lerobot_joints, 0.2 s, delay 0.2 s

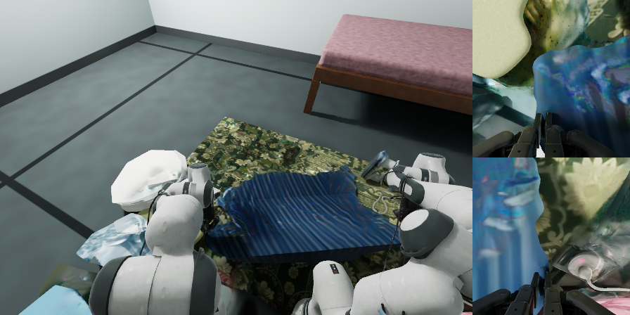R joints 89 -23 -136 -109 -34 106 -27, 288 -702 212, -38 -2 -93, -7 -100 6, 10. L joints 14 -9 -20 -145 -5 113 -4, 333 188 181, -37 0 -93, 3 -100 -2, 9. Camera -53 72 1128, 66 -4 -75, -7 -100 -1
{"right_j1.pos": 89.2, "right_j2.pos": -22.6, "right_j3.pos": -135.6, "right_j4.pos": -108.7, "right_j5.pos": -34.1, "right_j6.pos": 105.9, "right_j7.pos": -27.4, "right_grip.pos": 12, "left_j1.pos": 14.4, "left_j2.pos": -9.5, "left_j3.pos": -20.0, "left_j4.pos": -144.7, "left_j5.pos": -5.4, "left_j6.pos": 113.4, "left_j7.pos": -4.2, "left_grip.pos": 10}

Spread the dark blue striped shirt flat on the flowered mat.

{"right_j1.pos": 91.7, "right_j2.pos": -25.8, "right_j3.pos": -135.8, "right_j4.pos": -105.6, "right_j5.pos": -35.0, "right_j6.pos": 105.4, "right_j7.pos": -25.4, "right_grip.pos": 0, "left_j1.pos": 14.5, "left_j2.pos": -5.2, "left_j3.pos": -20.1, "left_j4.pos": -141.3, "left_j5.pos": -4.2, "left_j6.pos": 114.9, "left_j7.pos": -5.7, "left_grip.pos": 0}
